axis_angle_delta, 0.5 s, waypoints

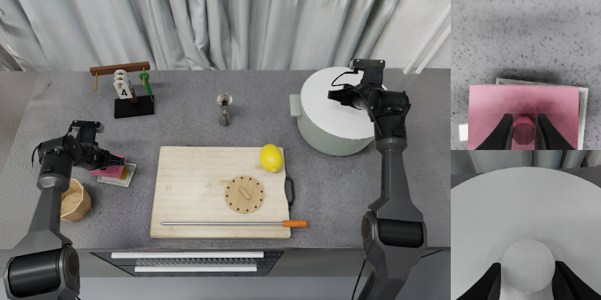R 557 -338 183, 70 -5 -72, -8 -100 -1, 37. L 410 345 75, 37 -5 -93, -12 -99 0, 14. Camera 3 -2 870, 48 1 -87, 0 -100 -1

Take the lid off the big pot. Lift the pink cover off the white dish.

right position: -4.2 -3.9 2.8; rotation: -0.05 -0.13 -0.99 5.8; gripper: 2.2
left position: 1.1 10.6 -0.7; rotation: -0.01 0.02 1.00 26.2; gripper: 0.8
